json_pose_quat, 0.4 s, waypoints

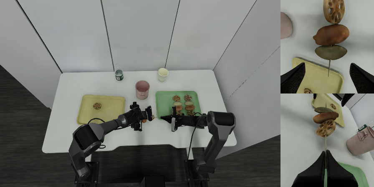R 293 -135 65, 31 86 -40, 80 -2 60, 1. L 288 40 100, 34 5 -94, -94 -4 -35, 82. Camera -96 30 1034, 50 -2 -86, -2 -100 2
{"right": {"position": [0.293, -0.135, 0.065], "rotation": [0.140, -0.475, -0.687, -0.531], "gripper": 0.001}, "left": {"position": [0.288, 0.040, 0.100], "rotation": [0.139, -0.712, 0.679, -0.109], "gripper": 0.082}}

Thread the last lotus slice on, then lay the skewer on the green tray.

{"right": {"position": [0.293, -0.135, 0.066], "rotation": [0.141, -0.475, -0.687, -0.532], "gripper": 0.000}, "left": {"position": [0.288, 0.095, 0.115], "rotation": [0.078, -0.797, 0.598, -0.039], "gripper": 0.084}}
